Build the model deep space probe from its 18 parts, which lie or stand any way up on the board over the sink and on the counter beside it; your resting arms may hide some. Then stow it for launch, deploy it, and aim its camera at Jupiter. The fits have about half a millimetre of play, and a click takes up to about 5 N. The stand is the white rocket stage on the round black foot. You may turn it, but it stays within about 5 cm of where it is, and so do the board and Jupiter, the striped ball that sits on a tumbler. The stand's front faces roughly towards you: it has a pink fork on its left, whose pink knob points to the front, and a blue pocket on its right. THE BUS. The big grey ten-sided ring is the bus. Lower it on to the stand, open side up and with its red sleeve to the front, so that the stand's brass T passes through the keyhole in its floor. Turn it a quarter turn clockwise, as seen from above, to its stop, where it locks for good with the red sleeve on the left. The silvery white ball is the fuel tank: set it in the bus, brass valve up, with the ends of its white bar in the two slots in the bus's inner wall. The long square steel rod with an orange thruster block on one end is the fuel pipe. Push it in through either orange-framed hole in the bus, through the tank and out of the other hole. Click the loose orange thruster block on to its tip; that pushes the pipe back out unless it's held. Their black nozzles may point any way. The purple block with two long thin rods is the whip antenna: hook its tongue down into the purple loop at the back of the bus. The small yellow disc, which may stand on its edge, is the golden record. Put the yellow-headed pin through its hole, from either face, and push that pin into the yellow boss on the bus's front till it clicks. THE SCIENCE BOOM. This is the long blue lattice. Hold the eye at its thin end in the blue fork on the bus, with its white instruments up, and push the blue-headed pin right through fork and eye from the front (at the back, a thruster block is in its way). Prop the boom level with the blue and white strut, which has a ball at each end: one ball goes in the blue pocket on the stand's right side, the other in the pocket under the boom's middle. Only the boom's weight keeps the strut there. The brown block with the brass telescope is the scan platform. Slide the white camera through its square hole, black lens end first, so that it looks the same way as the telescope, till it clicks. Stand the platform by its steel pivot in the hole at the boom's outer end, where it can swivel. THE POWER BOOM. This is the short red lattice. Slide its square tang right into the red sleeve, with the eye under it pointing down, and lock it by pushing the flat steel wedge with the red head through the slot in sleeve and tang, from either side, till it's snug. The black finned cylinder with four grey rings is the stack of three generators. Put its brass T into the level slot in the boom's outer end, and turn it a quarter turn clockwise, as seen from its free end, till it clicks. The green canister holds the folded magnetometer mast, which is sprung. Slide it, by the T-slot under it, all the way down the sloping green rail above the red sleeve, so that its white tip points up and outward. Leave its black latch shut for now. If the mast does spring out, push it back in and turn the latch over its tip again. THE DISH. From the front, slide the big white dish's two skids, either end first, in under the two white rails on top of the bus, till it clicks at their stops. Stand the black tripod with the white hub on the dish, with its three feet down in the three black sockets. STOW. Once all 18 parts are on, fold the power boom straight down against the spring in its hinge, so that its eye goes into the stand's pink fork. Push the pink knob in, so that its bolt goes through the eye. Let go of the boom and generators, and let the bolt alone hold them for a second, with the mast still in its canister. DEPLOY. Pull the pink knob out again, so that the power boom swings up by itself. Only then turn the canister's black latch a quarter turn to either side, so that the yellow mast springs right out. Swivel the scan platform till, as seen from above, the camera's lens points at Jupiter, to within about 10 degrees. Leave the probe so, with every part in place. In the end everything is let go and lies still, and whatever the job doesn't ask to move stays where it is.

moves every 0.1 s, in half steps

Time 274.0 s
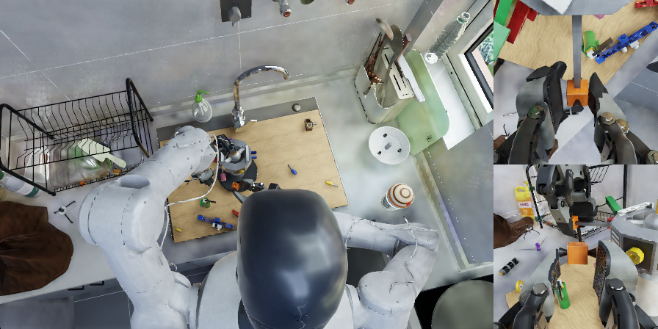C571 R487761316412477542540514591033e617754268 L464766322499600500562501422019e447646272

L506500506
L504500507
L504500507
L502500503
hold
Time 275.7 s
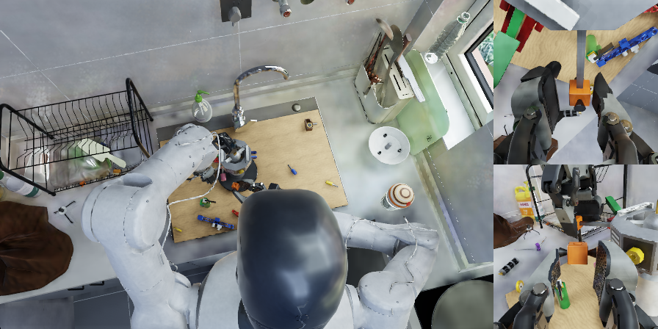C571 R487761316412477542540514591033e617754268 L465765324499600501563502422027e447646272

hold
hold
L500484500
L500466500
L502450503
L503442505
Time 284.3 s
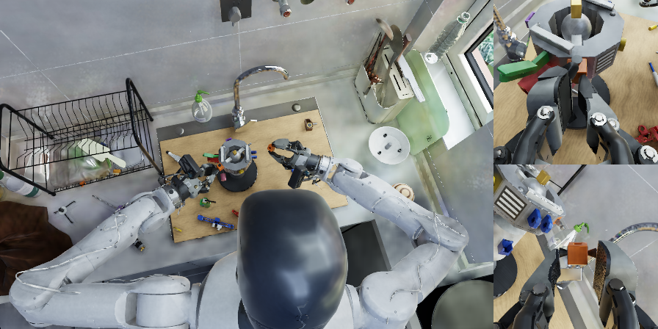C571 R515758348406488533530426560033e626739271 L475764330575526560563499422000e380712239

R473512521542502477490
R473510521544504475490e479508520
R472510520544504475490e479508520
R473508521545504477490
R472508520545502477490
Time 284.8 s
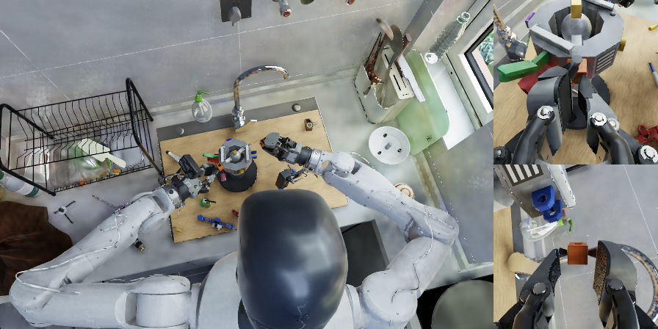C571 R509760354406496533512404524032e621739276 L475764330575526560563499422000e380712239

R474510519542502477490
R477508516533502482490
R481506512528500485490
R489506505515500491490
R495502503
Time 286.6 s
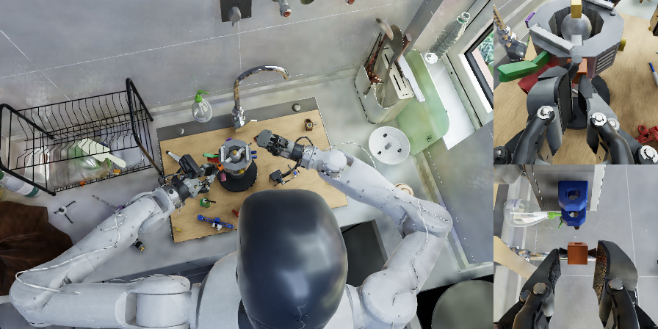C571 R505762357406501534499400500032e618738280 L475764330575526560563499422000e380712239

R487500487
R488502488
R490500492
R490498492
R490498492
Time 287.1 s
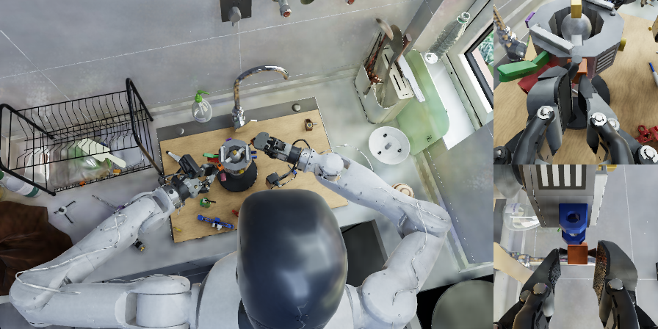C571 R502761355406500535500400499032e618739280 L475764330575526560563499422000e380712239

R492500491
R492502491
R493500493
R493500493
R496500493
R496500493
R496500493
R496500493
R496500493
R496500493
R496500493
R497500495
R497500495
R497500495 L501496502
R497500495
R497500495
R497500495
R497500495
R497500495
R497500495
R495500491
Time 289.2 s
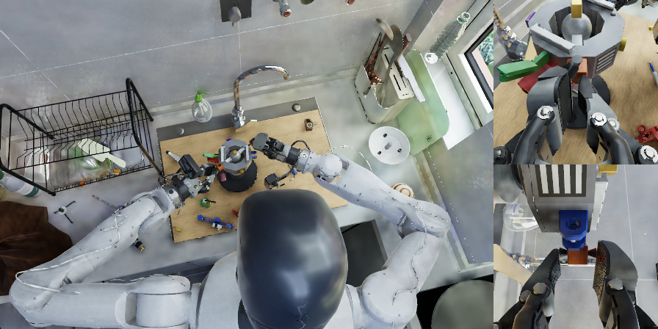C571 R502762354406500535500400499032e618739280 L475764330575526560563499422000e380712239

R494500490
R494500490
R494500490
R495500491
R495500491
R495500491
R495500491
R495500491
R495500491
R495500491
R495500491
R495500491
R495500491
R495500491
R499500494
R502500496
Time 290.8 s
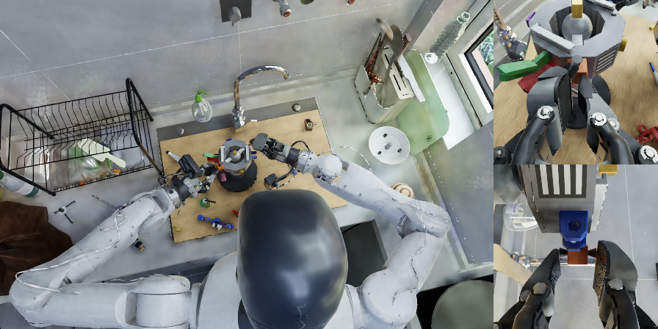C571 R502762354407500536500400499032e618739280 L475764330575526560563499422000e380712239

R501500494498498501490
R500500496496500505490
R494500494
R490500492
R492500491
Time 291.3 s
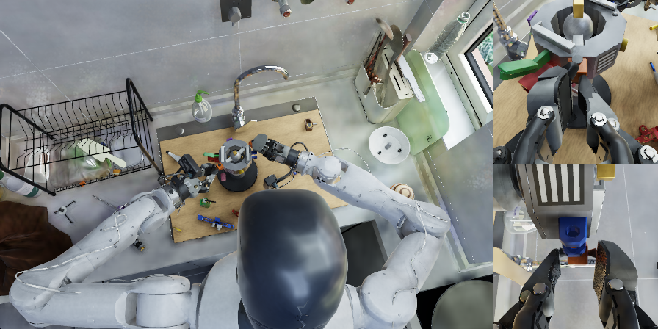C571 R501762353407499536502400501032e618740279 L474764330575526560563500422000e380712239

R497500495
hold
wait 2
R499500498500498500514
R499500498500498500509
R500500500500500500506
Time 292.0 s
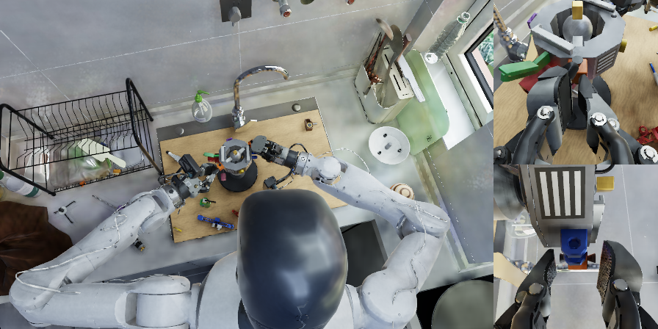C571 R500762352406499534502400501041e617740279 L475764331575526560563500422000e380712239

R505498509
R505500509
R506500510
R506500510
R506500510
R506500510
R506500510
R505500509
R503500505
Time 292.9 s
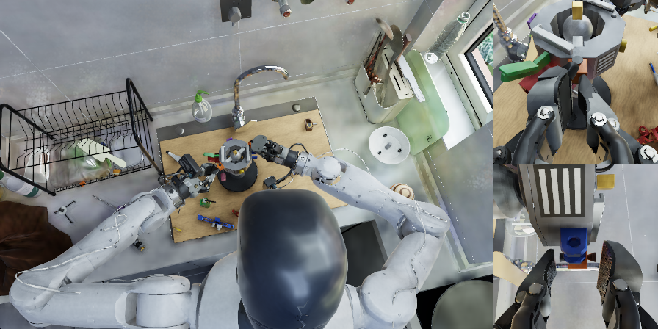C571 R500762352406499535502400501041e618740279 L475764331575526560563500422000e380712239

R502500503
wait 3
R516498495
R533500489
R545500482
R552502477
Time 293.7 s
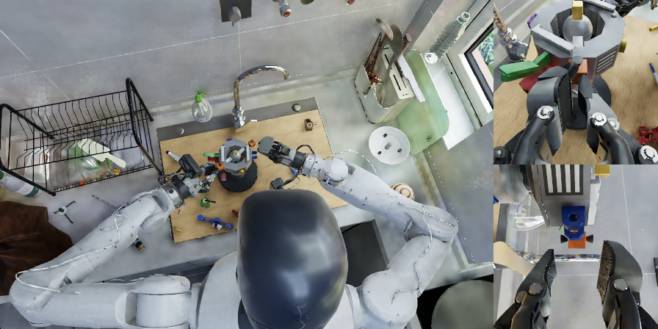C571 R507762350406499535502400501041e622739276 L475764331575526560563500422000e380712239

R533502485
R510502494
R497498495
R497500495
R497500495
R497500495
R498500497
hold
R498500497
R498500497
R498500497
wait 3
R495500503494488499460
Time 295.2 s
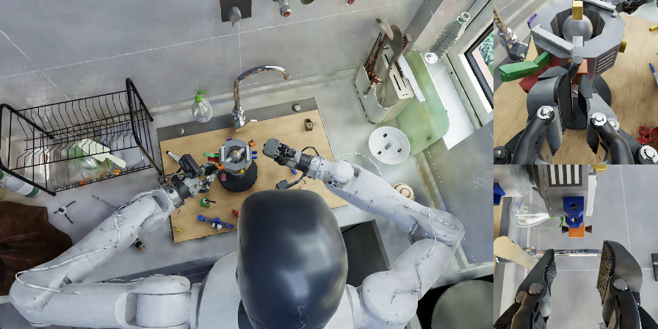C571 R510762349406499533502400502034e623737275 L475764331575526560563500422000e380712239

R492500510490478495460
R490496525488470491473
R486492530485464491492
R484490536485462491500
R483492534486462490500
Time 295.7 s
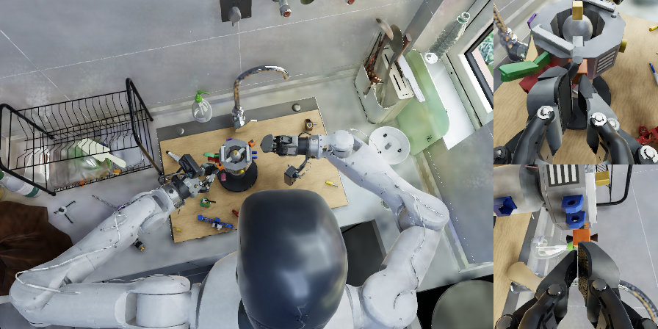C571 R507763352400509501491402516000e613735285 L475764331575526560563500422000e380712239

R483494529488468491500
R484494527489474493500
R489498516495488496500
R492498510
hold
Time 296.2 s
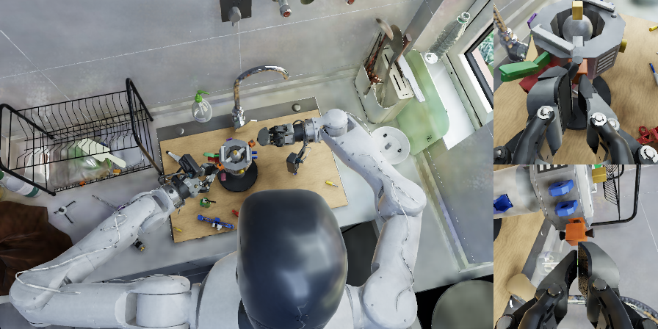C571 R504762355402513485484403520000e601732294 L475764331575526560563500422000e380712239

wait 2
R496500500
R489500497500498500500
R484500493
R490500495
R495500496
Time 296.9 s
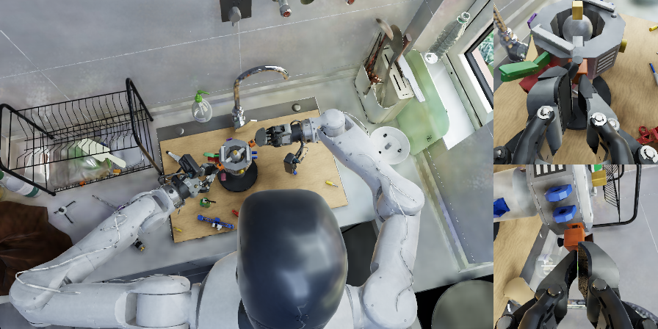C571 R502762355402513485484403520000e600733294 L475764331575526560563500422000e380712239

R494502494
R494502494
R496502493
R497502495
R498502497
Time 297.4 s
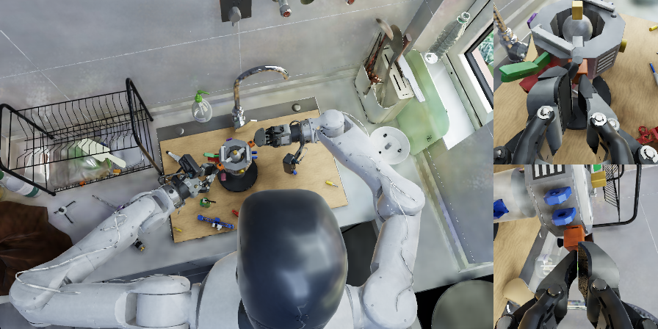C571 R502762355402513485484403520000e600733294 L475764331575526560563500422000e380712239

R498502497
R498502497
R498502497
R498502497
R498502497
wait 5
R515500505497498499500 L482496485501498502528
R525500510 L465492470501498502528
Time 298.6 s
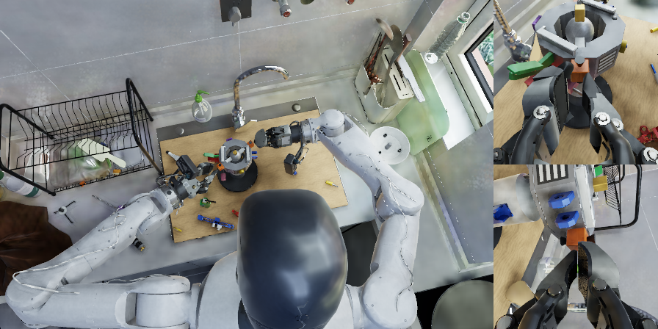C571 R503762354402513483484404521000e599733294 L472762329575525562563501423016e380708238

R537496517 L463500466500504507520
R542492514 L463502471498510513500
R531492512 L464500475498520520500
R512494509 L460502480501528528500
R502494503 L451498486504532533500
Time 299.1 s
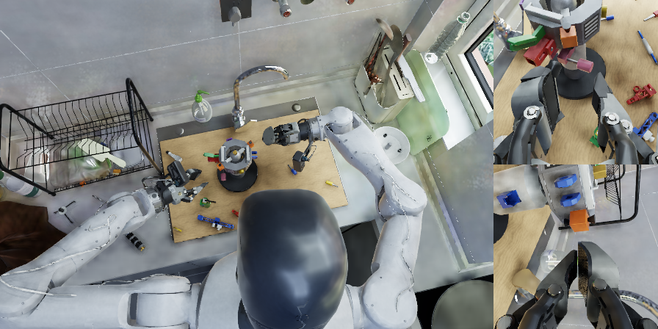C571 R509762356402513483483404521000e601732294 L463762321580537547548509413027e381691237

R502496503 L447496483503534536500
R503496505 L445494483504534537500
R501496506 L445494483504536537500
R500496504 L446494484504536537500
R502496503 L447492486506536536500
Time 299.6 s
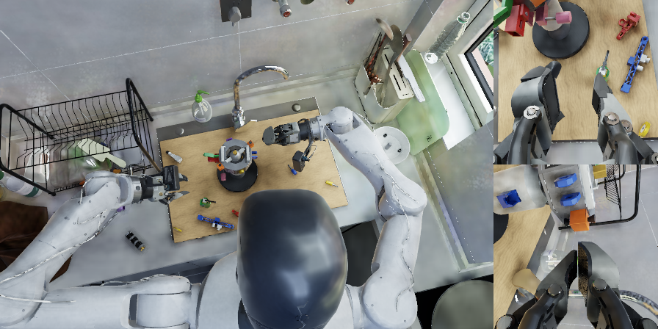C571 R509762356402513483483404521000e601732294 L449761315575563521510521403027e384682236

R502496503 L447492483503536536500
R500496504 L447492483503536536500e516460518
R500496504 L450494484505536535500e525446525
R502496503 L449500478501538537500
R501494502 L446508481499538536500
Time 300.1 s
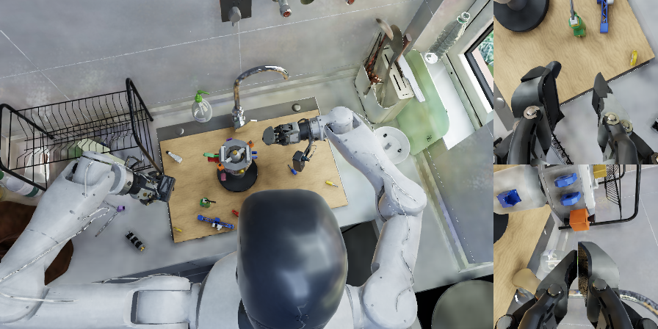C571 R509762356402513483483404521000e601732294 L436759310554584500468520407027e388674241

R501494502 L446512489500536535500e541438540
R500496504 L445528494499536536500e556424557
R501496506 L436542492494538539500
R501496506 L440550497494538536500
R500496504 L440552502496538535500e560464574
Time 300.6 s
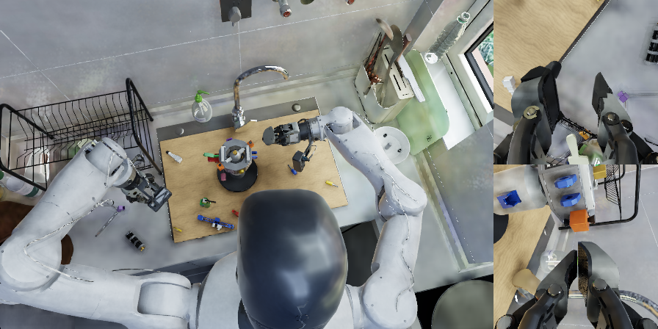C571 R509762356402513483483404521000e601732294 L421767310523596486434504425027e398663254

R500496504 L442552501493538535500e566466577
R500496504 L433554499494538539500
R500496504 L437554501494538536500
R502496503 L442554501493538535500
R502496503 L443554502494538536500
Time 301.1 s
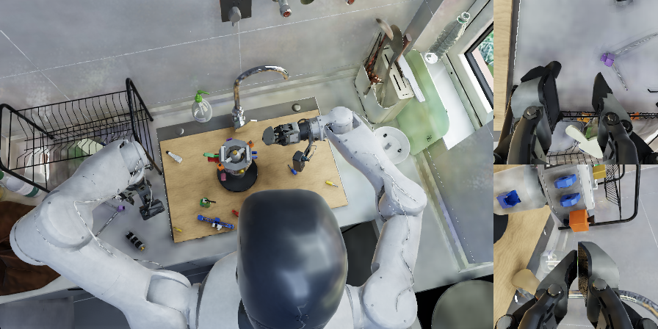C571 R509762356402513483483404521000e601732294 L405780312484597481416476452027e410661271

R502496503e498490504 L443552502496538535500e549514564
R500496504e498490504 L445552499495538534500e551518563
L443550495493538535500
L454542493492530529500
L464536494493524523500
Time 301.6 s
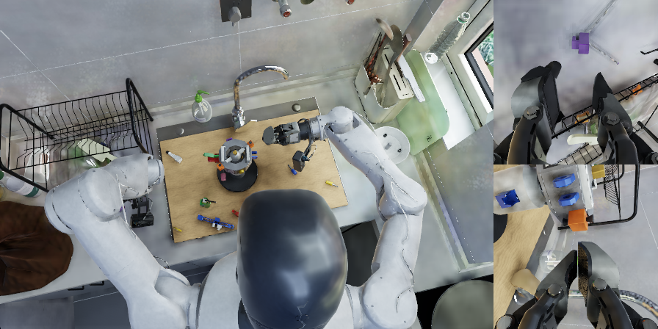C571 R509762356402513483484404521000e601731295 L393792313452587488415450480027e420666284

L480520498498514513500
L495508496
hold
hold
hold
L483522496
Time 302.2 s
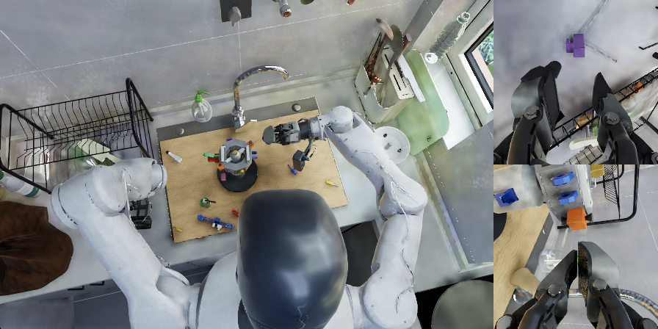C571 R509761356402513483484404521000e601731295 L391794313449585490416448484027e421669286

L470544493
L465550489
L469546491500498500500
L478532495
L485522495e505516511
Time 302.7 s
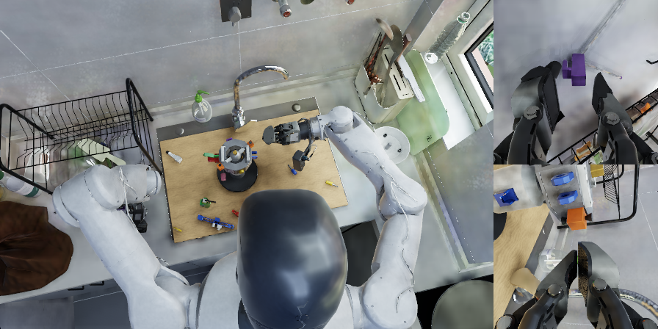C571 R509761356402513483484404521000e601731295 L384804311449585490416448483027e417676289

L493510500e510506508
L494502499
hold
hold
L500502500500500500473
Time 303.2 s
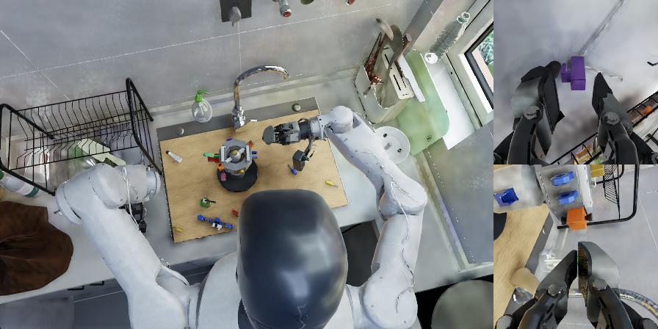C571 R509761356402513483484404521000e601731295 L384805311449585490416448483021e418677290

L500500500500500500473
L500500500500500500486
L500500500500500500489
L500500500500500500489
L500500500500500500489
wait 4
L500486500
L500474500
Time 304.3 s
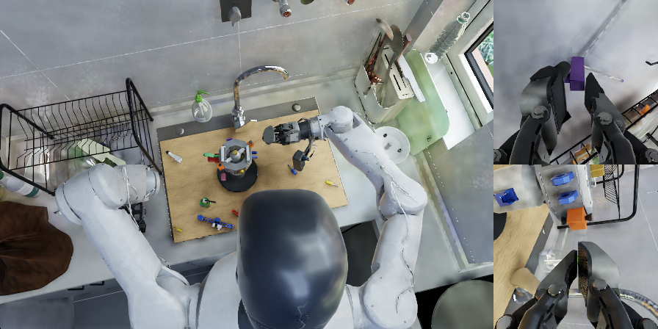C571 R509761356402513483484404521000e601731295 L383803311449585489417448483012e418676289

L500458500
L500450500
L499466503
L501488502
hold
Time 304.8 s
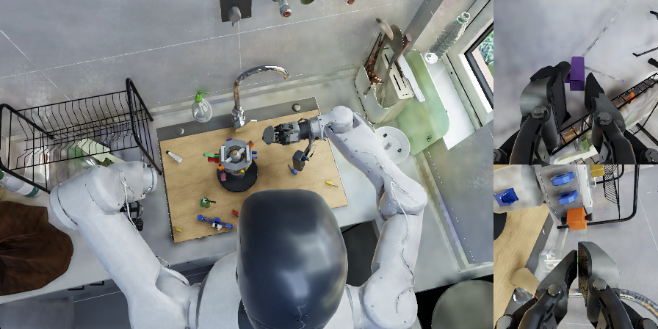C571 R509761356402513483484404521000e601731294 L383796311449585490417448483012e420669286

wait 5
R500498500489504497500 L512476500499502494490
R498496501479510496500 L526454500497504488490
R498494501469516496500 L536430506499508484490
R500494500464520494500 L545416505498510482490
R499492498462520495500 L548406506497510480490
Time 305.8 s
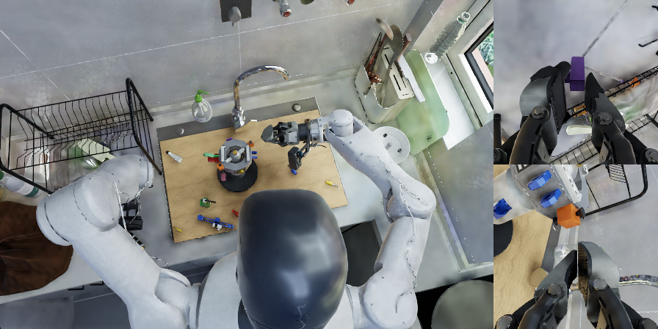C571 R508761357401514494485413547000e606730292 L393782311460591489409459490012e422657276

R499492498459520495500 L549402507499510479490
R499492498459520495500 L549400507499510479490
R499490498459522495500 L551400506499512479490
R499492498457522496500 L551402506499512479490
R498492497457520496500 L551402506498510478490e517468436
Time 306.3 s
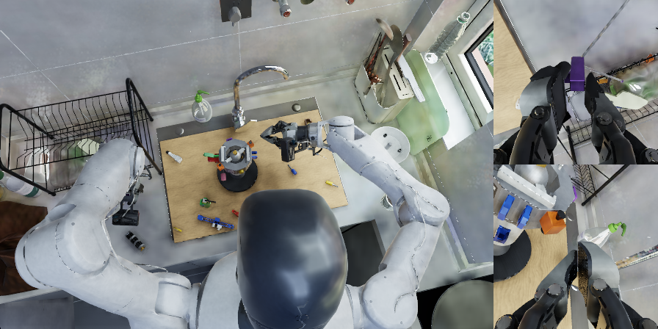C571 R507759358402520508494439579000e613729288 L407757310479597488402479502012e425644257

R498492497459520495500 L551404511499510479490e515474444
R496490498462520495500 L548404510500510481490
R496492498464518494500 L550410509501510478490
R496492498464518494500 L550412512501510478490
R497488499465518496500 L551422513500512481490
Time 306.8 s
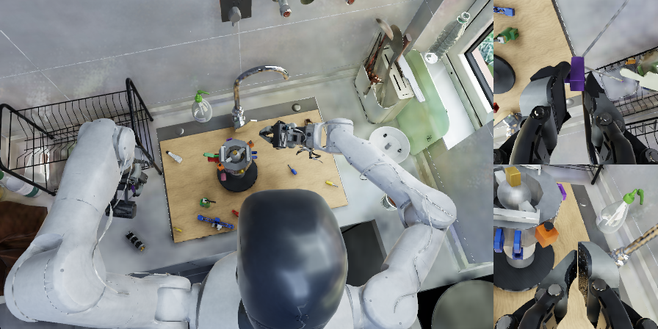C571 R506759358406530517509472596000e616728286 L420735311496599486401497511012e426640247

R497488499465518496500 L554432519501514483490e518492491
R498488501462520495500 L556454526501520486490e525492510
R496490500461520494500 L556472534501522490490
R496490500461520494500 L564500543502528492490
R493490497461520494500 L569518554504534495490
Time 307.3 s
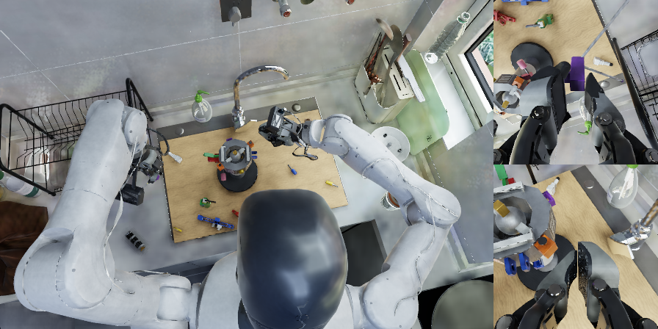C571 R506757359412542523528508596000e615723288 L436727319503599487405507532012e431640251

R493490497461520494500 L573532561505538497490e541506562
R492490498461520494500 L578540565505540497490e548510567
R491488501461520494500 L578544565504540500490
R492486502461520494500e477496516 L578546565504542500490
R493486504462520495500e477498516 L580546566505542497490
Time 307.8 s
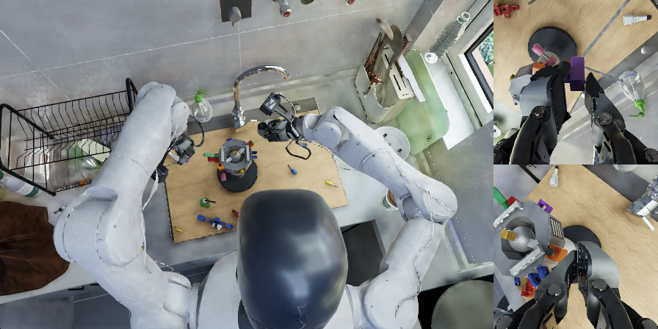C571 R506756359419555521546537581000e612720291 L453736334501600490421506561012e439643265

R492488502463520497500 L580546566505540497490
R494492501470516497500 L579546564505540497490
R494488501477512498500 L580546566505542497490
R497492502489506497500 L578544565505540497490
R497494502 L576542562505538497490
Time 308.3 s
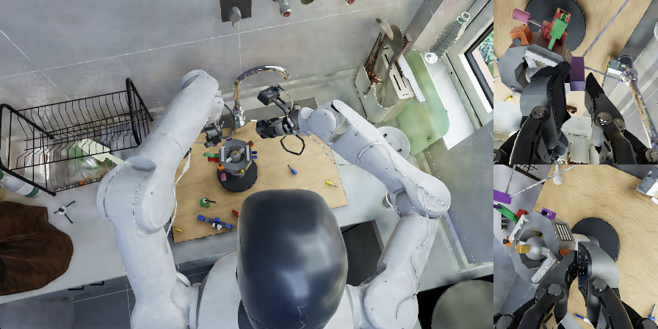C571 R504754359423562517557553563000e608718294 L475748351500600496453503588012e450654282

L564536550503532498490
L554530542503524498490
L529516524502512499490
L511506507
hold
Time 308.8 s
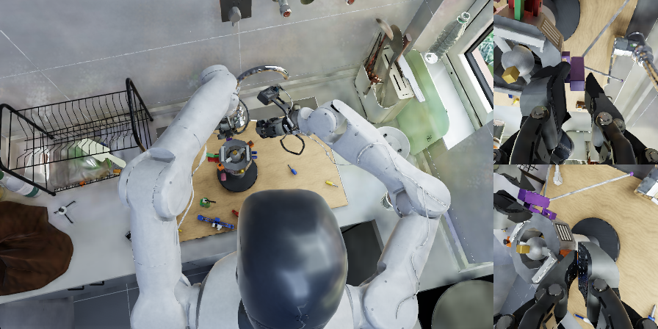C571 R504754359423562517557553563000e607718294 L483752358500600498466502594012e455661289

Le490504504
Le490504504
hold
hold
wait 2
L500504500
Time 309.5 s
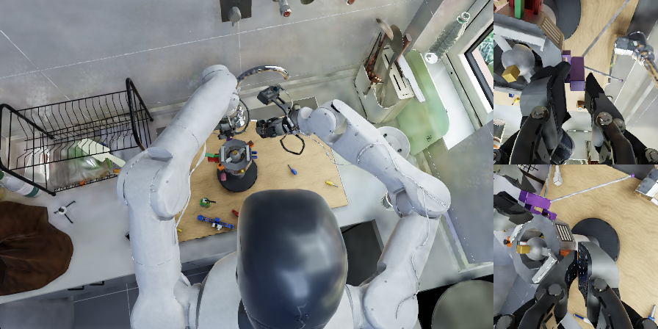C571 R504754359423562517557553563000e607718294 L484752358500600498466502594012e454661289

L501506502
L503508501501500497490
L503508501e484504505
L502508499e482506504
L505508497
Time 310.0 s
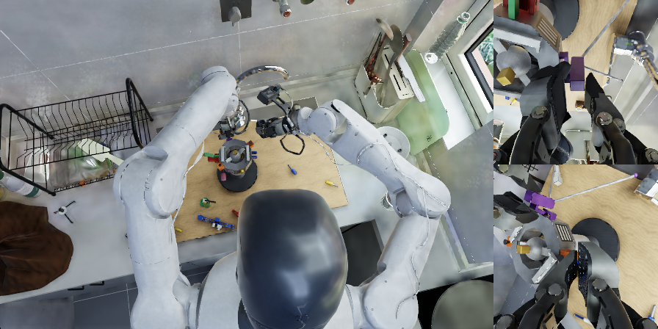C571 R504754359423562517557553563000e607718294 L484754359501600498466502594012e452662290

L502510496
L501510497
L501508497
L501508497
L501508497e486506504
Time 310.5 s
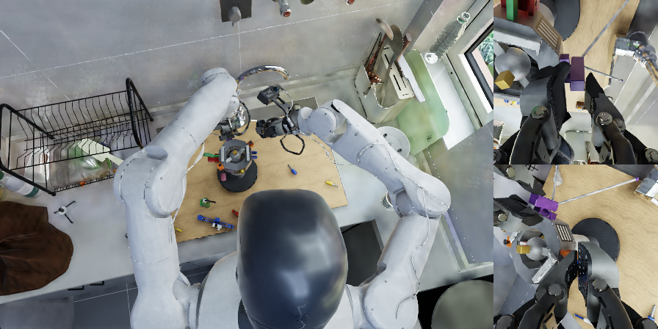C571 R504754359423562517557553563000e607718294 L484756358501600498466502594012e452663291

L501508497e484506505
L502506499
hold
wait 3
L500502500
L500506500
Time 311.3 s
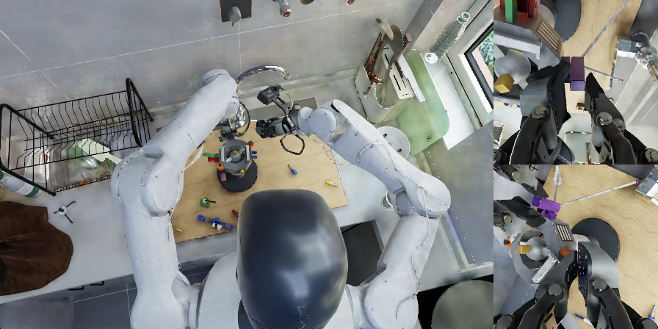C571 R504754359423562517557553563000e607718294 L484757358501600498466502594012e450664291

L500508500
L500510500
L500506500
L500506500
L500508500
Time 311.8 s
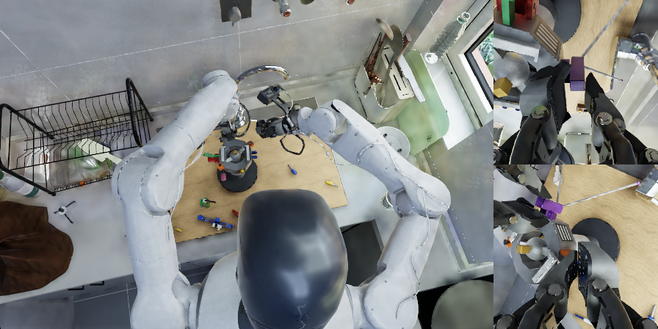C571 R504754359423562517557553563000e607718294 L484758358501600498466502594012e450665292

L500508500e489508505
L500506500e489506505
hold
hold
hold
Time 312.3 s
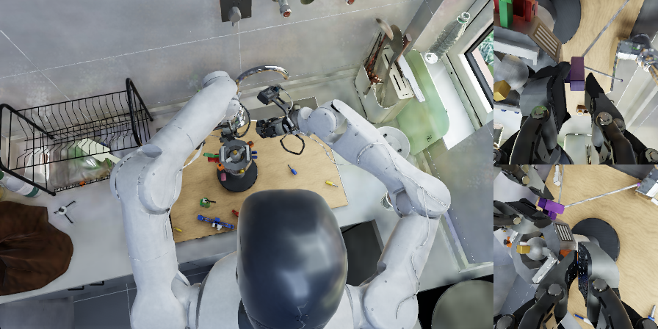C571 R504754359423562517557553563000e607718294 L484759358501600498466502594012e449666293

L500500500500498500514
L500500500500498500509
L499500498499500498506
hold
hold
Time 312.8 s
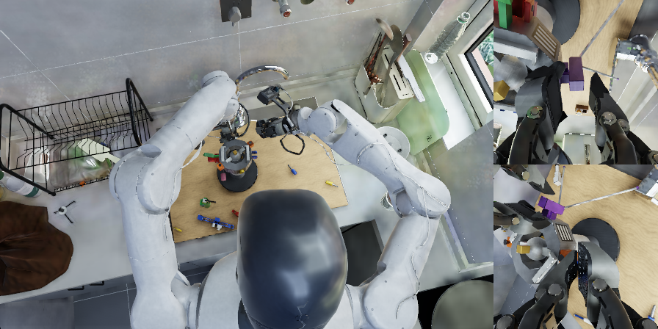C571 R504754359423562517557553563000e607718294 L484759358501600498465502594021e449665292

hold
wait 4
R500500500500500500526 L502482499
R501500502500500500526 L500464500
R500500500500500500519 L498448501501498502500
L496444500502496499500
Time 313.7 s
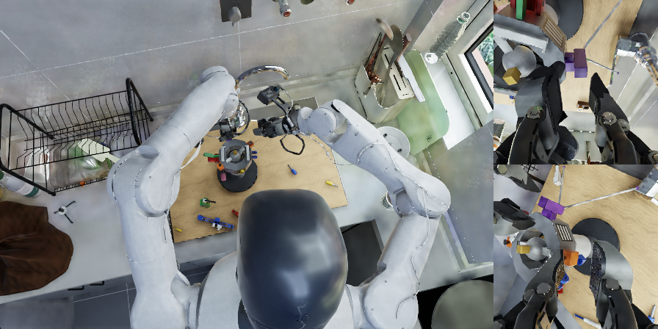C571 R504754359423562517557553563025e608718294 L484752357501600497465504593021e448663290

R521514492499494491500 L488460488501488497500
R542528481497490480500 L478478476498478497500
R567544475497486469500 L464486454495468496500
R580552470496482463500 L454484444494460494500
R586556468495482458500 L449480437494454494500
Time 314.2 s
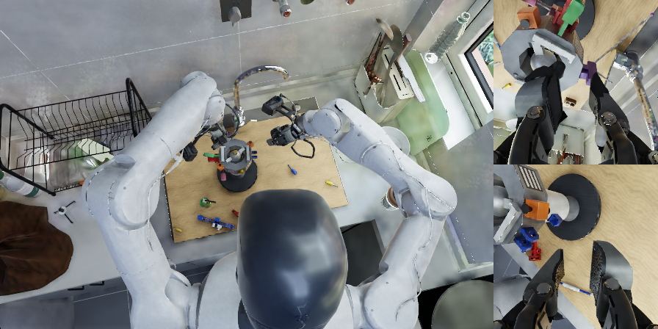C571 R518764352439579506560541569025e610715293 L476747348507600495440509580021e439656282

R588556467495482458500 L449480433493452493500
R588556464495480458500 L448492431493452493500
R590556463495480458500 L446504432493452493500
R589556462495480458500 L447530429493452493500
R589558462494480457500 L448548431493452493500
